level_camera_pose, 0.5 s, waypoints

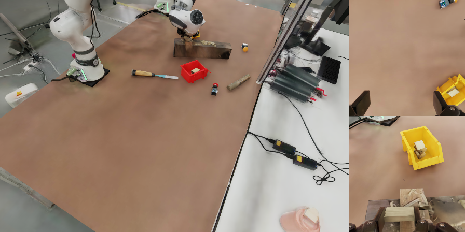R 126 708 1219, -5 70 71, 100 7 0, 43. L 512 418 1609, -7 99 8, -48 4 -88, 87. Camera 870, 5 80 60, 100 -6 0
R532677555495570571600507500043 L628605652493599508452504412087

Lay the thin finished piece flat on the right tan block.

R537678552496539592600506502003
